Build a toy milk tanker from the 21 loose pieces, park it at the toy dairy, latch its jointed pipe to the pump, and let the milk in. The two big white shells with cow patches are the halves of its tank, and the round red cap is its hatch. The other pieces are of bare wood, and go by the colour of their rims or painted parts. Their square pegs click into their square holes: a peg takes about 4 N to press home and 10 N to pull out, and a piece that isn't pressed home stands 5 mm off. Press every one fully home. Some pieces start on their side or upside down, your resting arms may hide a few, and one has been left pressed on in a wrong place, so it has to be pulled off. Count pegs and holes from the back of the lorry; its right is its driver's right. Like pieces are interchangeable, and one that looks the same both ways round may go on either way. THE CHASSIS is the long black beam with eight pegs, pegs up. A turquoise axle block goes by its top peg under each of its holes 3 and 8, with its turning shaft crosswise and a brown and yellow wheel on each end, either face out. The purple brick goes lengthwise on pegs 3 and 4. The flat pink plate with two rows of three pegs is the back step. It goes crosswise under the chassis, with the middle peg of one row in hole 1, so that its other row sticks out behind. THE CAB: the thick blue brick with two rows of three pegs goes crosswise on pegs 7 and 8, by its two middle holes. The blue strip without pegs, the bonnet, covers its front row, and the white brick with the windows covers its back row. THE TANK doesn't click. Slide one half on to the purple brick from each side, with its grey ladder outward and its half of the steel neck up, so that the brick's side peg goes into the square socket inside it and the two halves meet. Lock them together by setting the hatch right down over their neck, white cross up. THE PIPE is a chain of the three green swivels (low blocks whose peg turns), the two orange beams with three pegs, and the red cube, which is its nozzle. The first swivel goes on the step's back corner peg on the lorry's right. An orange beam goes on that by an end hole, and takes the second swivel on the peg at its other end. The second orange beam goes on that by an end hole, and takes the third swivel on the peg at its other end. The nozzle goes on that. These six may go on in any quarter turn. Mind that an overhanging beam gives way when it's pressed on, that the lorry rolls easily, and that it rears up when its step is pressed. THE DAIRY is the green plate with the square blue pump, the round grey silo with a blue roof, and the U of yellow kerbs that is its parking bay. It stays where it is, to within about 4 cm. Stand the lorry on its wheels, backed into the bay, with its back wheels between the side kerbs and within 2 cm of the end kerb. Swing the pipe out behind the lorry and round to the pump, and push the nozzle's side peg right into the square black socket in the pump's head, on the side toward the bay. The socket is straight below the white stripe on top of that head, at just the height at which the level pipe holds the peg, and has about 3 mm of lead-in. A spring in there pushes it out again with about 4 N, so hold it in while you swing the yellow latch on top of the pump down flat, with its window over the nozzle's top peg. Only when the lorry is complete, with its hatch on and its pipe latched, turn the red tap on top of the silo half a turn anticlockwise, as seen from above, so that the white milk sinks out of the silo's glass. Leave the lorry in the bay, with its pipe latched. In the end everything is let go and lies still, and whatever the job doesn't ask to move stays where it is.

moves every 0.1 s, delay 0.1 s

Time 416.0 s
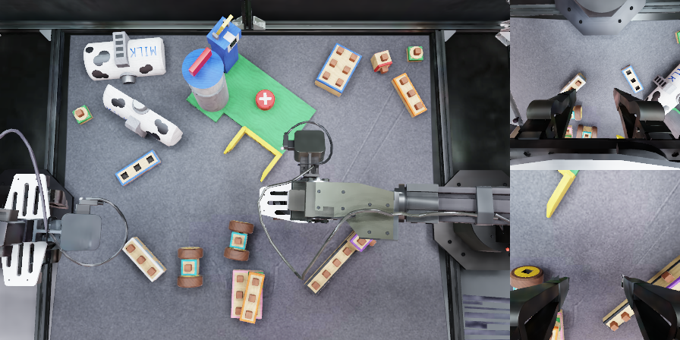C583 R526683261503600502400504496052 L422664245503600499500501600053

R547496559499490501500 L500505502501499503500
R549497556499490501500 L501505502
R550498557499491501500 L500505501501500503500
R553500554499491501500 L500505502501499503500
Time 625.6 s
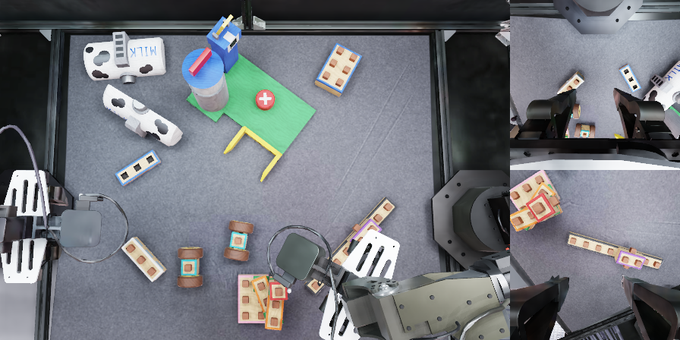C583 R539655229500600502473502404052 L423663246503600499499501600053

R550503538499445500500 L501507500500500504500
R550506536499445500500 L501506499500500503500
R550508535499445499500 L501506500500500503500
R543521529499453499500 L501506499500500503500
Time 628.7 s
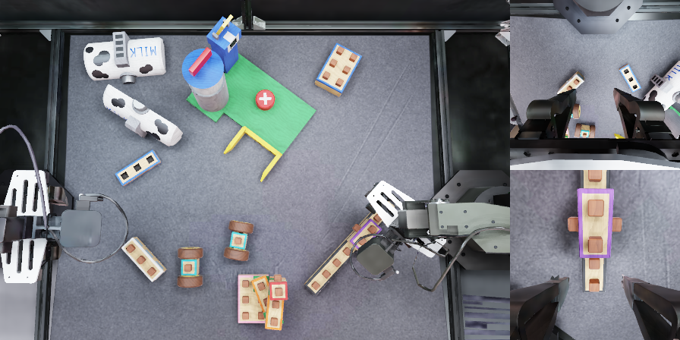C583 R567699249497600501573503432053 L423663246503600499499501600053

R505521502 L501506500500500503500
R505516501 L501506499500500504500
R503514499 L501506499500500503500
R504515499 L501506499500500503500
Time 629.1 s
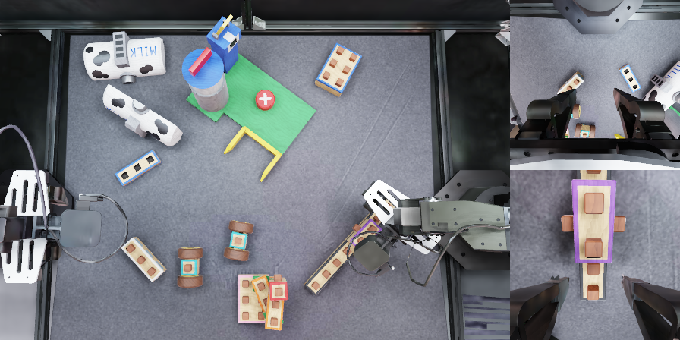C583 R567703250497600501573503432053 L423663246503600499499501600053

R504515500 L501506500500500503500
R504512500 L501506500500500503500
R505512499 L501507500500500504500
R505512500 L501506500501500503500
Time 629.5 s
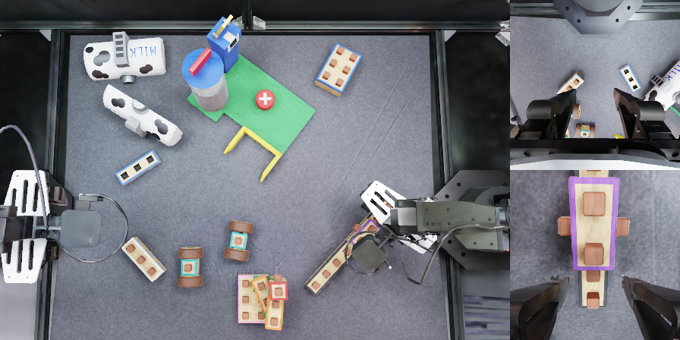C583 R567707250497600501573503432053 L423663246503600499499501600053

R505513500 L501506499500500503500
R504512500 L501506499500500503500
R504509500 L501506500500500503500
R504506500 L502506500500500503500
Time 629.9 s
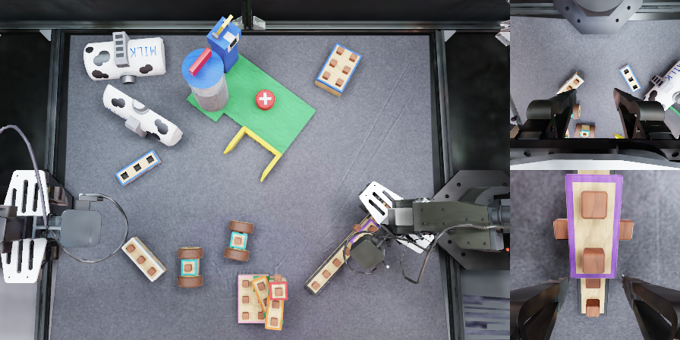C583 R567709250497600501574503432053 L423663246503600499499501600053

R505505500 L502506500500500503500
R505504500 L501506499500500503500
R505504500 L502506499500500503500
R505505500 L501506499500500503500
R505504500 L501506499500500504500
R506504500 L502506499500500503500
R505504499 L501506499500500503500
R504504500 L501506500500500503500
R505504500 L502506499500500503500
R505504500 L501507499500500504500
R505504500 L502506500500500503500
R505505500 L501506500501500503500
R504504500 L501506499500500503500
R505504500 L501506499
R504504500 L501506499500500504500
R504504499 L501506500500500503500
R505504499499502498460 L501506499500500503500
R505504500499502498460 L501506499500500503500
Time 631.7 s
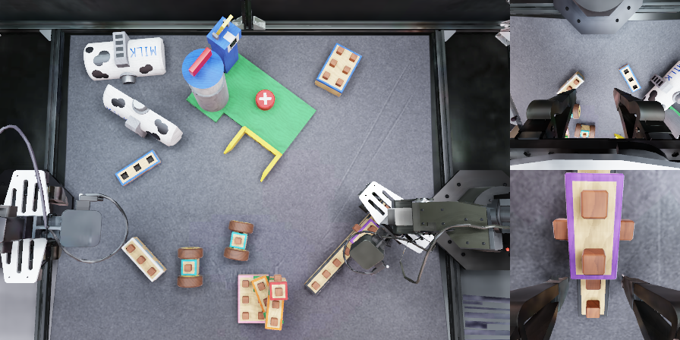C583 R567709250497600501573503432039 L423663246503600499499501600053

R505505500499501498460 L501507499500500504500
R505504500499501498469 L501506499500500503500
R504504499499501498469 L501506499500500503500
R505504499500501498469 L501506500500500503500
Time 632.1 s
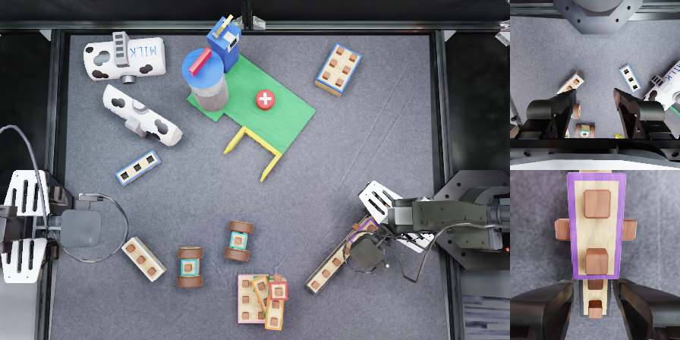C583 R567709250497600501573502432031 L423663246503600499499501600053

R504504499 L502506500500500503500
R503504500 L501506499500500503500
R504504499 L501506499500500503500
R504504499 L501506499500500503500
R505504499 L502506500501500503500
R505504499 L501506499500500503500
R504504500 L502506499500500503500
R504504499 L501506499500500504500
R504504499 L501506499500500504500
R504504499 L502506500
R505504499 L501506500500500503500
R504504499 L501505499500500503500
R504504499 L501506499500500503500
R504504499 L502506499
R504491499 L501506499
R503478499 L501506499500500503500
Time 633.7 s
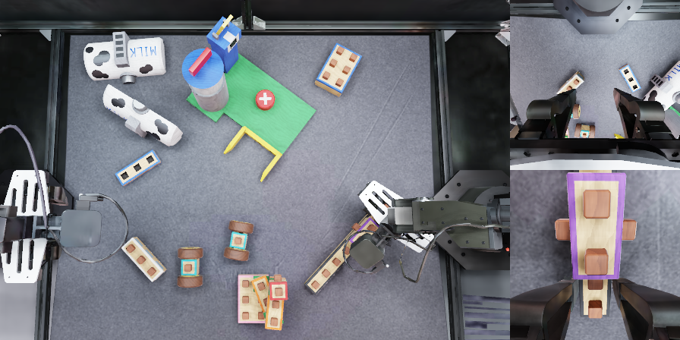C583 R567709250498600501573502432031 L423663246503600499499501600053

R502462499 L501506500500500503500
R498452499 L501506499500500503500
R497447498 L501506500500500503500
R497446498 L501506499500500504500
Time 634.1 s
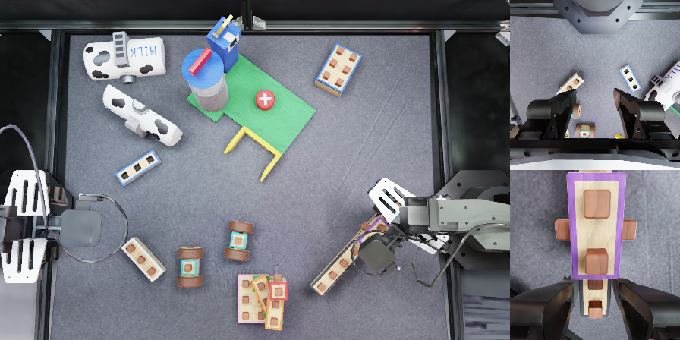C583 R568693250499600502573502431031 L423663246503600499499501600053

R496444497499501500490 L501506499500500503500
R494443496 L501506500500500503500
R477451488499506500490 L501506500500500503500
R460458479499511500490 L501506500500500503500
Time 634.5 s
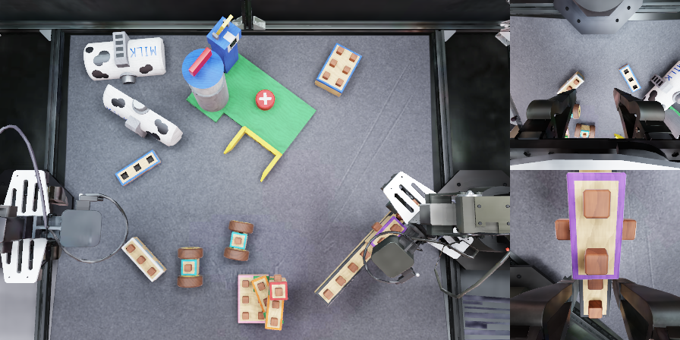C583 R566674250499600502570502429031 L423663246503600499499501600053

R442472471499515500490 L501506499500500503500
R432484467499516500490 L501507499500500504500
R429492464499517500490 L501507499500500504500
R429494462499518500490 L501506500500500503500
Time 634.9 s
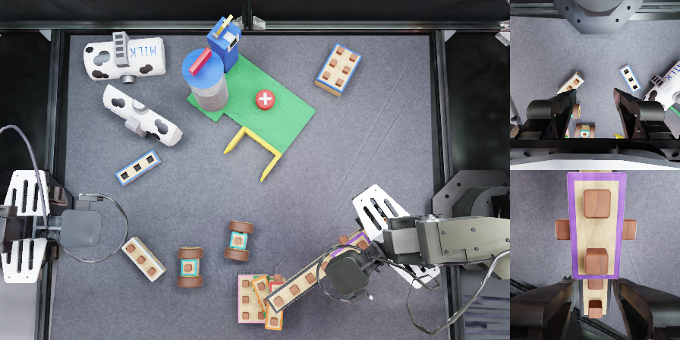C583 R548666241499600502556502417031 L423663246503600499499501600053

R429497460499518501490 L500506500500500503500
R429499459499518501490 L501506499500500503500
R430502457499518501490 L502506499500500503500
R431503456500518502490 L502506500500500503500
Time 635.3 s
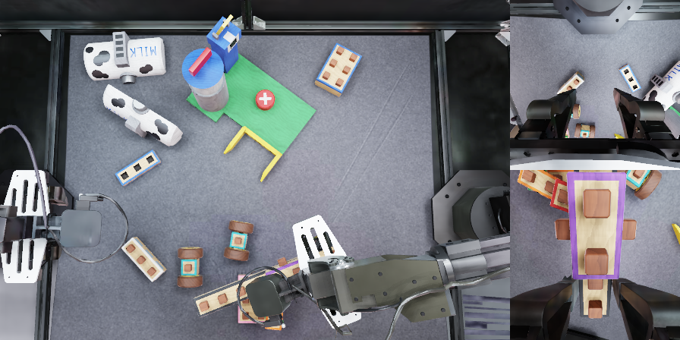C583 R521666227500600502532502405031 L423663246503600499499501600053

R434506454499518502490 L501506500501500503500
R435507452499518502490 L501506499500500503500
R444518457499516502490 L501506500500500504500
R453528461499514502490 L501506499500500503500
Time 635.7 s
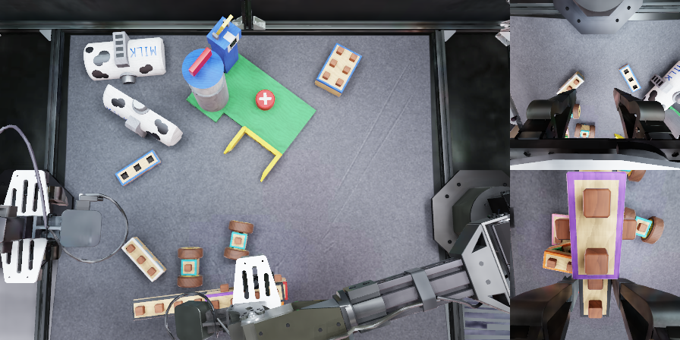C583 R498671213500600502509502400031 L423663246503600499499501600053

R471540475499508502490 L500506500500500503500
R486548485499504502490 L501506499500500503500
R493545492 L501506499500500503500
R498544494 L501506499500500504500
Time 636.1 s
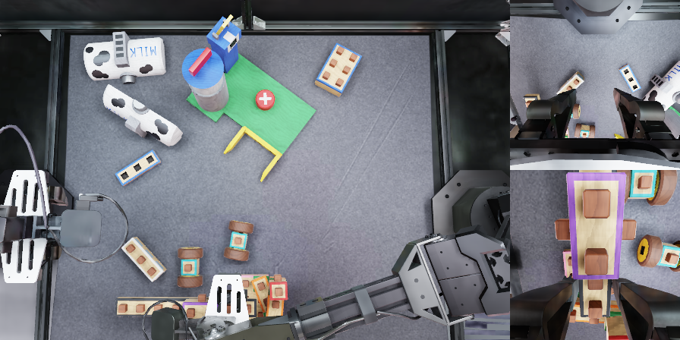C583 R491688207500600502501502400031 L423663246503600499499501600053

R499534496 L501506499500500503500
R500527497 L501507499500500504500
R500514497 L502506500500500503500
R499504496 L501506500500500503500
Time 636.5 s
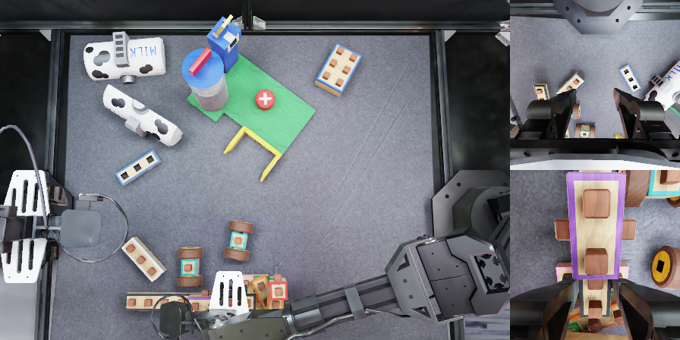C583 R491699207500600502501502400031 L423663246503600499499501600053

R499499496 L501506500501500503500
R500499496 L502506499
R499498497 L501506499500500503500
R499496497 L501507499500500504500
R498497498 L501506500500500503500
R499497497 L501506500500500503500
R499497497 L501506500500500503500
R499498497 L501506499500501503500
R499497498 L501506499500500503500
R499497498 L501506499500500503500
R500497496 L501506500500500503500
R500497497 L501506500500500503500
R498496497 L501507499500500504500
R496497496 L501507500500500504500
R496500495 L501506499500501503500
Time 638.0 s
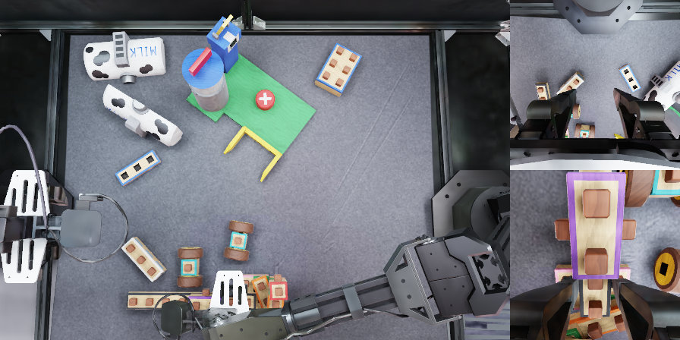C583 R491700207500600502501502400031 L423663246503600499499501600053

R495501495 L501505499
R494499495 L501506499500500503500
R493496494 L501506500500500503500
R494495496 L501506499500500504500
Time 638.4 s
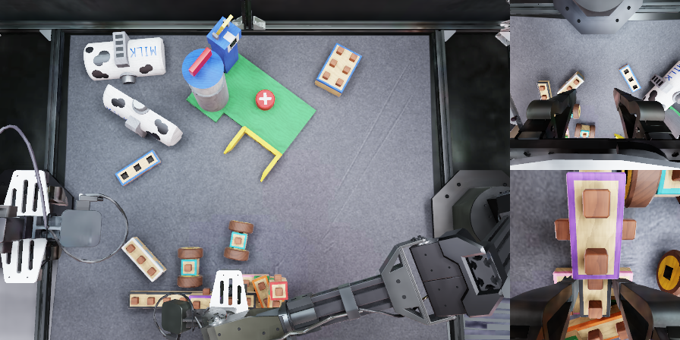C583 R491702206501600503501503400031 L423663246503600499499501600053

R495494496 L502506499500500503500
R496492496 L502506499500500503500
R495492496 L501506499500500503500
R495493496 L501506499500500503500
R495492496 L501506500500500503500
R495492495 L501506500500500503500
R496493496 L502506499500500503500
R496493495 L502506499500500503500
R495492496 L501506499500500503500
R496494496 L501506499500500503500
R496493496 L501506499500501503500
R496493495 L501507500500500504500
R496492496 L502506500500500503500
R495494495 L501506499500500503500
R495497496 L500506500500500503500
R495497496 L501506499500500503500
R494496495 L501506500501500503500
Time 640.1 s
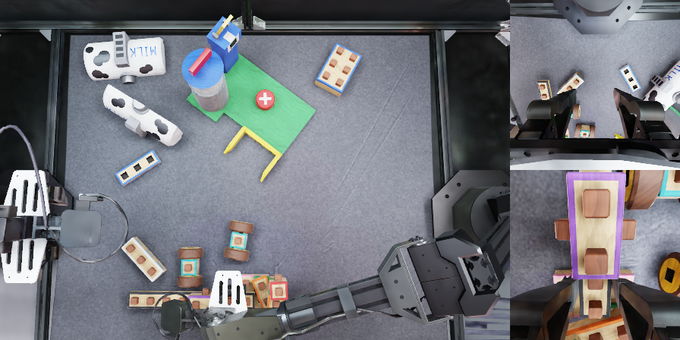C583 R491703206501600503501503400031 L423663246503600499499501600053

R496495496 L501506499500500503500
R497497497 L501507500500500504500
R498497496 L501506499500500504500
R498497497 L501506499500500503500
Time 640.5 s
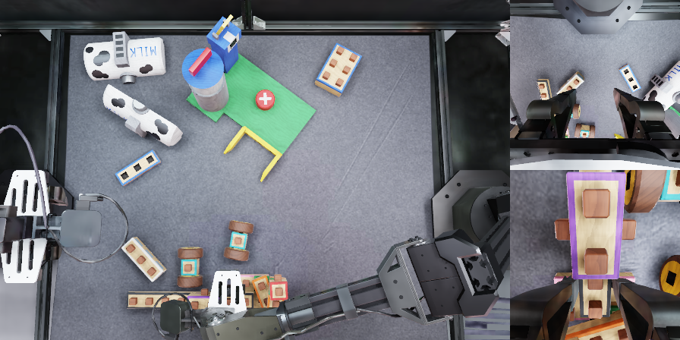C583 R490703206500600502501502400031 L423663246503600499499501600053

R499495496 L501506500500500503500
R499495496 L502506499500500503500
R499495496 L501507500500500504500
R498495497 L501506500500500503500
R498495498 L501506499500500503500
R498495497 L502506500501500503500
R499496497 L501507500500500504500
R498495497 L501506499500500503500
R499495497 L501505500
R498495497 L502506499
R499495498 L501506499500500503500
R499495497 L501507499500500504500
R500496498 L501506499500500503500
R498495498 L501506499500500503500
R499495498 L501506499500500503500
R499496498 L502506499500500503500
R499495497 L501506500500500503500
R499498497 L501506500500500503500
R498501498 L501507499500500504500
R499504498 L501506499500500503500
R500508498 L501506499500500503500
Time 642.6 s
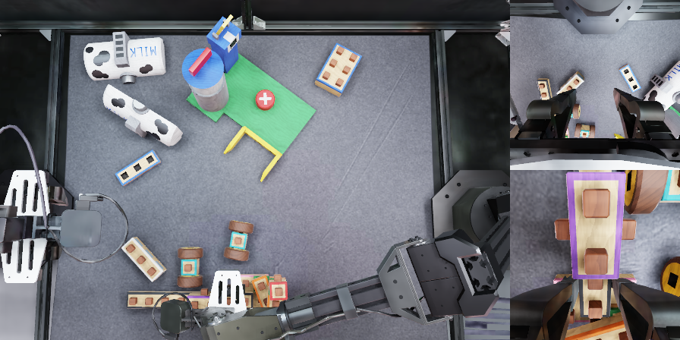C583 R490704206499600502501502400031 L423663246503600499499501600053

R500508498 L501506499500500503500
R500510498 L501506499500501503500
R500511498 L501506500500500503500
R500512498 L501506499500500503500
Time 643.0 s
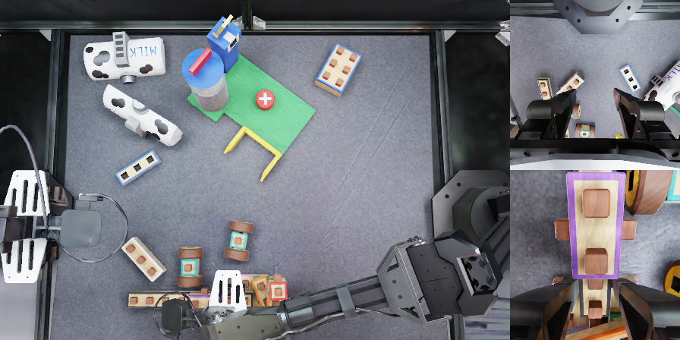C583 R490705206499600502501502400031 L423663246503600499499501600053

R501511499 L502506499500500503500
R501510498 L501506499500500504500
R500510499 L502506499500500503500
R500508497 L501506500500500503500
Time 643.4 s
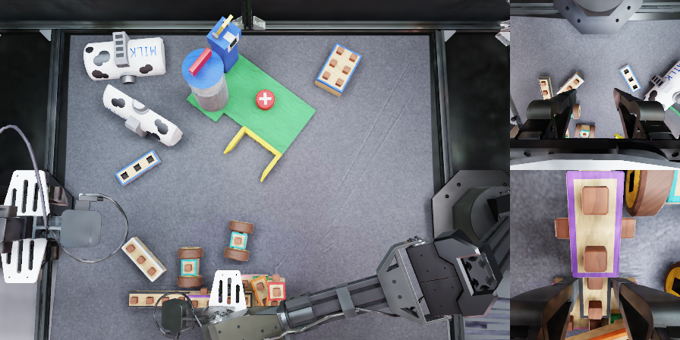C583 R489706206498600502501502400031 L423663246503600499499501600053

R501510498 L501506500500500503500
R502510499 L501507499500500504500
R501505498 L501506499500500503500
R498500498 L501506499500500503500
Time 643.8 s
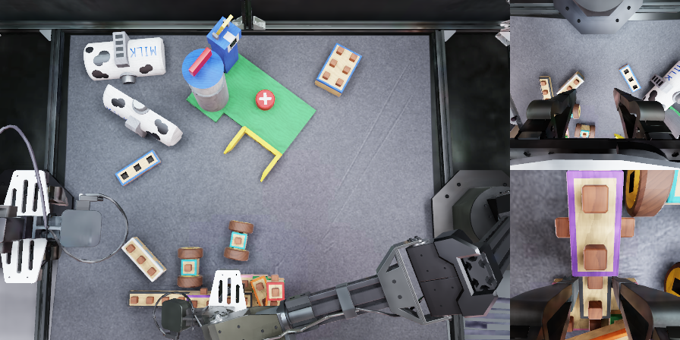C583 R489706206498600502501502400031 L423663246503600499499501600053

R498498498 L501506500500500503500
R497494496 L501506500500500503500
R498495497 L501506500500500503500
R498496497 L501506500500500503500
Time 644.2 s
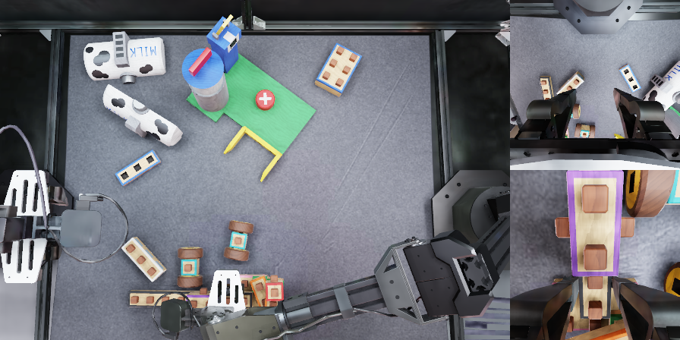C583 R489706206500600502501502400031 L423663246503600499499501600053

R497495498 L501506500501501503500
R498495497 L501506499500501503500
R497495497 L501506499500500504500
R497495498 L501506499500500503500
R497495497 L501506499500500503500
R498495497 L500507499500500504500
R498495496 L501506499500500503500
R497495497 L502506499500500503500
R497495498 L501506499500500503500
R497495497 L501506500500500503500
R497495498 L501507500500500504500
R497495497 L501506499500500503500
R497484497 L501506499500500503500
R497472497 L501506500500500503500
R497456496 L501506499500500503500
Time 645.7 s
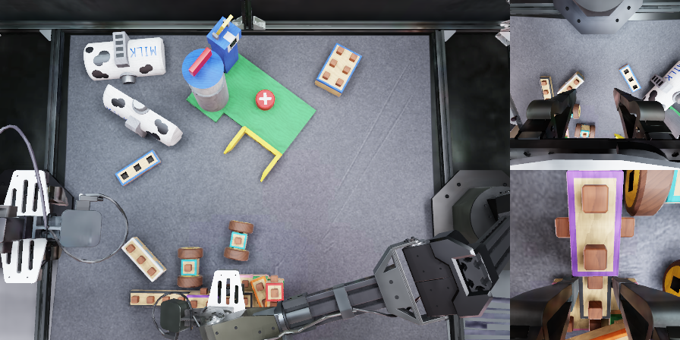C583 R490704206501600503501503400031 L423663246503600499499501600053

R496443497 L501506499500500504500
R500438512498502505490 L501506499500500503500
R507439526498505506490 L501506500500500503500
R515454547498509507490 L501506499500500503500
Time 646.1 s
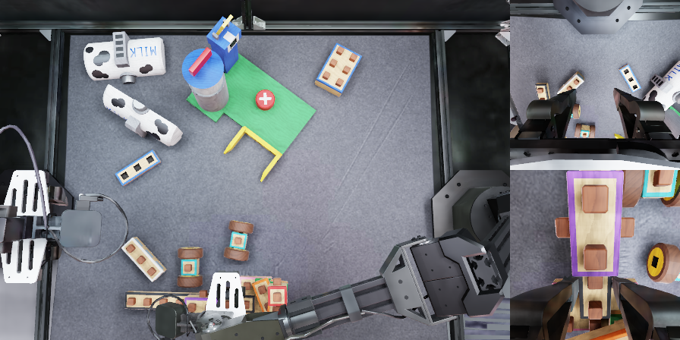C583 R491689209501600503499503400031 L423663246503600499499501600053

R522470562499511506490 L501506499500500503500
R523488562500511505490 L501506499500500503500
R522497554500510505490 L501506500500500504500
R515508532500506504490 L501506500500500503500
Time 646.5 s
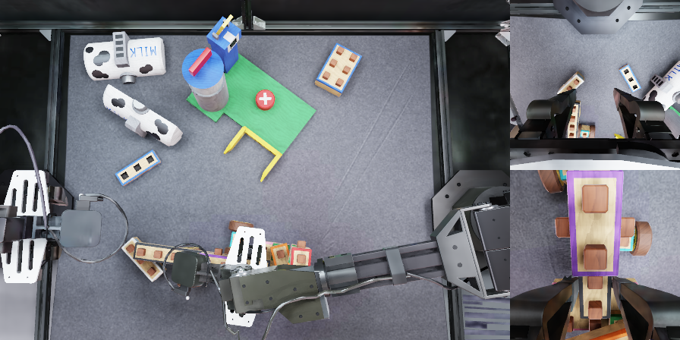C583 R499686230498600503485503401031 L423663246503600499499501600053

R507512513499502504490 L502506500501500503500
R502508502 L502506499500500503500
L501506499500500503500
R498494500 L501505500500500503500
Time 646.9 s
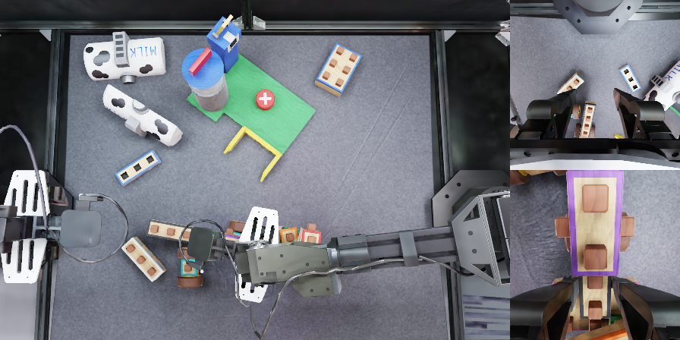C583 R502691234496600503483502401031 L423663246503600499499501600053

R498492499 L501506499500500503500
R498491498 L501506500500500503500
R499492500 L501506499500500503500
R498492499 L501506500500500504500
R499492500 L501506499500500503500
R498492500 L501506500500500503500
R498492499 L501506499500500503500
R498492500 L501506499500500503500
R498492500 L501506499500500503500
R498491499 L502506500500500503500
R498492499 L501506500500500504500
R498492500 L501506500500500504500
R498491500 L501506499500500503500
R499492499 L501506499500500503500
R498492499 L502506499500500503500
R499492500 L501507499500500504500
R498492500 L501506499500500503500
R498492499 L501506500500500503500
R498491500 L501506500500500503500
R497491500 L502506500500500503500
R499492500 L502506499500500503500
R498492499 L501507499500500504500
R499493500 L501506499500500503500
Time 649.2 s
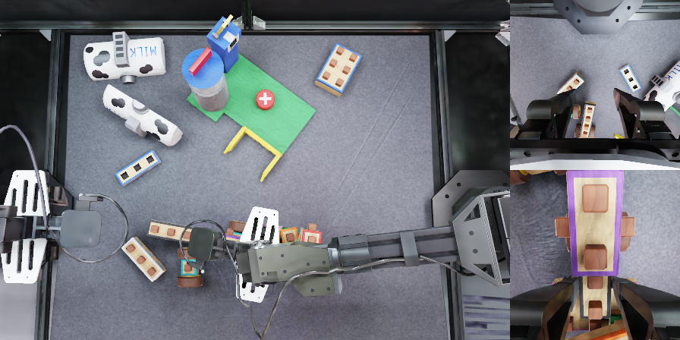C583 R502691234496600503483502401031 L423663246503600499499501600053

R498493500 L501506499500500503500
R498494500 L502506500500500503500
R498493500 L501507500500500504500
R498495500 L501506499500500504500
R499495500 L502506499
R498493500 L501506499
R499495500 L502506500
R499494500 L501505499
R498494500 L501506499500500503500
R498494500 L501506500501500503500
R499494500 L501506500501500503500
R499494499 L501506499500500503500
R498494501 L501506500500500503500
R499494500 L502506499500500503500
R499497500 L501507499500500503500
R499500502 L501507499500500504500
R500502503499500503490 L502506499500500503500
R501503503 L501506499500500503500
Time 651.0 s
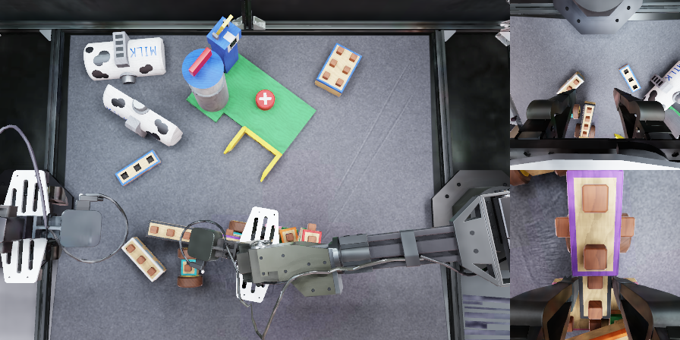C583 R502692234495600503484502401031 L423663246503600499499501600053

R499501503 L501506499500500503500
R499502501 L501506499500500503500
L501506499500500503500
L501506500500500503500
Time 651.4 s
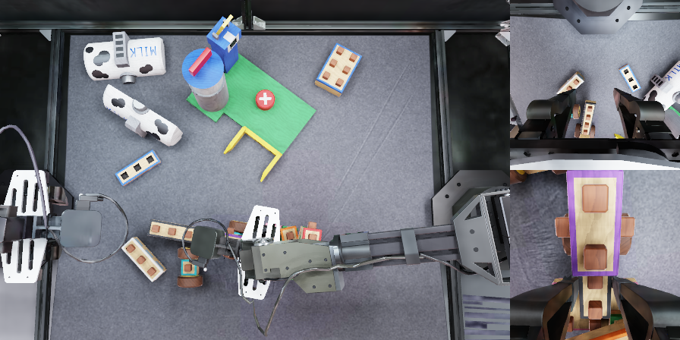C583 R502693234494600502484501401031 L423663246503600499499501600053

R499497502 L501506499500500503500
R499497501 L502506500500500503500
R499497502 L501506499500500503500
R499497501 L502505499500500503500
R500497501 L501506499500501503500
R499497500 L501507499500500504500
R500497501 L502506499500500503500
R499496501 L501506499500500503500
R499496500 L501506500500500503500
R500497500 L502506500500500503500
R499497501 L502506499500500503500
R499496502 L501506499500500504500
R499497501 L501506499500500503500
R498496500 L501506499500500503500
R499497500 L501506500500500503500
R499497500 L501506499500500503500
R499497502 L501506499500500504500
R500498502 L501506499500500503500
R500500503 L501506500500500503500
R499499502 L501506500500500503500
R499498502 L501506499500500503500
